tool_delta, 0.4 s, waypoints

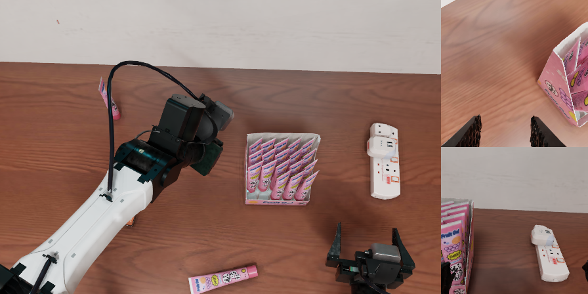R 270 682 157, 16 6 98, 98 -15 -15, 96. L -26 677 349, 37 75 54, 79 5 -61, 33. Camera 878, 0 90 44, 100 0 0

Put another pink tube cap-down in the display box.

R500500500500500500500 L497334479521506476501
